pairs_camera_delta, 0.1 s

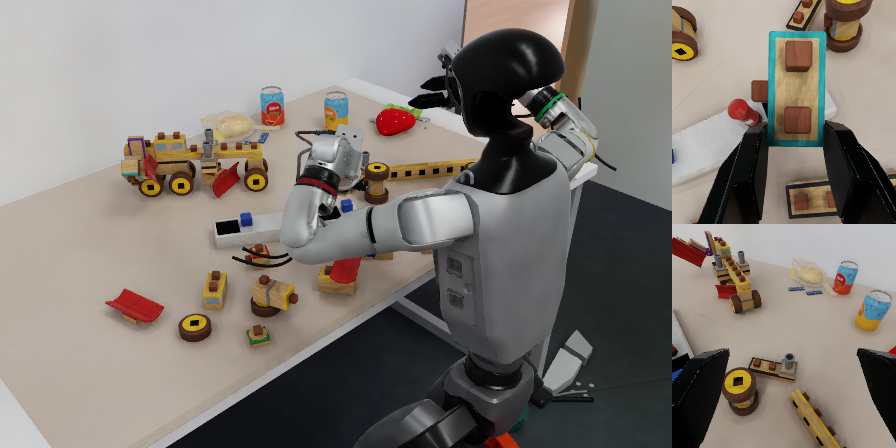R 168 -261 1394, -87 5 48, 39 -53 75, 82. L 8 -75 1282, -3 14 99, 98 21 0, 31. Camera 754, -1 -84 -54

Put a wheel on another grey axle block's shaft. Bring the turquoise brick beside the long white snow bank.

R: position x=+3 y=+0 z=+2 rotation rx=+0.0 ry=+0.7 rz=+0.1 grip=+1 | L: position x=+49 y=-5 z=+34 rotation rx=-7.8 ry=+9.4 rz=+9.1 grip=-14
